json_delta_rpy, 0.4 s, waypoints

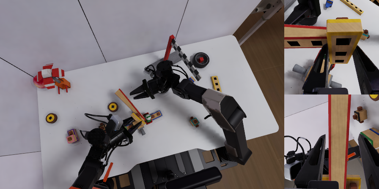R 371 75 141, -4 96 -29, -24 -29 -93, 43. L 256 87 173, 37 -88 -29, -82 -46 34, 31. Camera 177 86 823, 27 -7 -96, -26 -97 0

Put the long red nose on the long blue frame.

{"right": {"position": {"x": 5.3, "y": 1.1, "z": -4.0}, "rotation": {"roll": 0.7, "pitch": -0.5, "yaw": 0.5}, "grip": 0.48}, "left": {"position": {"x": 0.0, "y": 0.0, "z": -0.2}, "rotation": {"roll": 0.0, "pitch": 0.0, "yaw": 0.1}, "grip": 0.00}}
